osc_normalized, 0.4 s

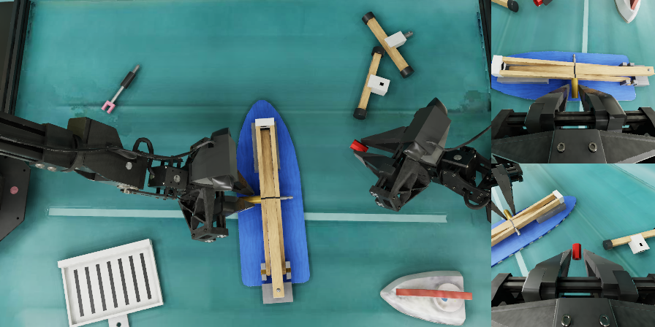R 72 -174 51, 44 70 -56, 84 -55 -2, 14. L -7 12 32, -4 -75 -66, -99 -6 14, 12. Camera -164 5 799, 27 1 -96, 0 -100 -1

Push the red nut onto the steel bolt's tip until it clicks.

[-0.277, 0.207, -0.066, -0.004, 0.000, 0.642, 1.00, 0.000, 0.000, 0.000, 0.000, 0.000, 0.000, 1.00]
